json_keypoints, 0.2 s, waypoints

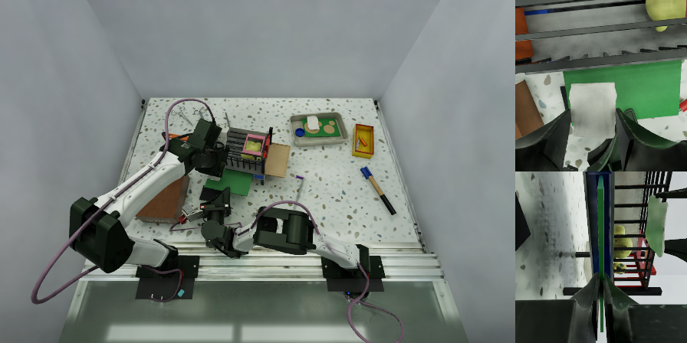R 247 121 81, 100 6 -2, 2 -2 100, 4. L 294 154 146, 48 -15 -86, -30 -95 0, 45. Camera -113 11 860, 49 0 -87, 0 -100 0
{"right": {"points": [127.0, 113.7, 83.4, 246.5, 120.9, 68.9, 247.0, 120.4, 93.2]}, "left": {"points": [236.0, 172.9, 249.1, 284.3, 123.6, 145.8, 303.5, 185.2, 145.6]}}

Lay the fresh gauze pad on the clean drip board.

{"right": {"points": [127.0, 113.7, 83.4, 246.5, 120.8, 71.0, 246.9, 120.5, 91.0]}, "left": {"points": [239.7, 173.9, 227.8, 287.8, 137.4, 120.7, 298.8, 190.0, 121.2]}}
